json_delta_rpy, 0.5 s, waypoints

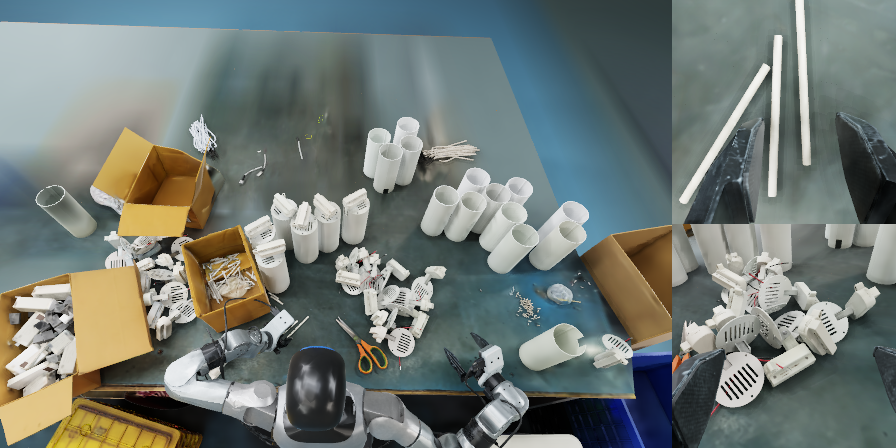R 167 -357 181, 84 46 -29, 46 -88 -6, 82. L 217 120 26, 38 -39 -84, -70 -71 2, 37. Camera -82 -12 1123, 54 -1 -84, 2 -100 3

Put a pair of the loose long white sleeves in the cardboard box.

{"right": {"position": {"x": 0.0, "y": 0.0, "z": 0.1}}, "left": {"position": {"x": 0.3, "y": 0.4, "z": -14.5}, "rotation": {"roll": 0.2, "pitch": -0.4, "yaw": -0.5}, "grip": 0.39}}
